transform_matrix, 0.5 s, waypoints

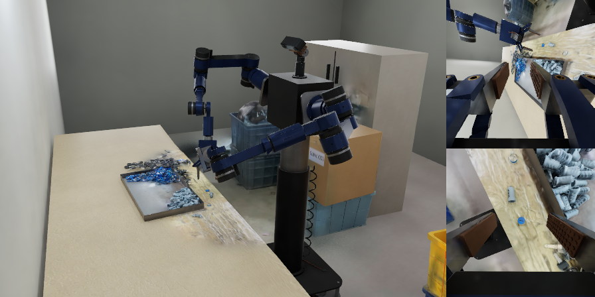R 414 25 62, 13 31 -94, 92 -38 0, 74. L 509 247 250, -12 -89 -44, -17 45 -88, 33. Camera 945 1672 843, -33 -88 -34, -94 35 0
right matrix: 0.360 0.924 0.132 0.414 0.869 -0.383 0.313 0.025 0.340 0.002 -0.941 0.062; gripper: 0.074
left matrix: -0.979 -0.166 -0.122 0.509 0.035 0.454 -0.890 0.247 0.203 -0.876 -0.438 0.250; gripper: 0.033

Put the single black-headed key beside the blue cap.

right matrix: 0.349 0.930 0.115 0.428 0.903 -0.367 0.226 -0.010 0.252 0.025 -0.967 0.055; gripper: 0.075
left matrix: -0.980 -0.159 -0.123 0.511 0.038 0.454 -0.890 0.248 0.197 -0.877 -0.438 0.250; gripper: 0.034
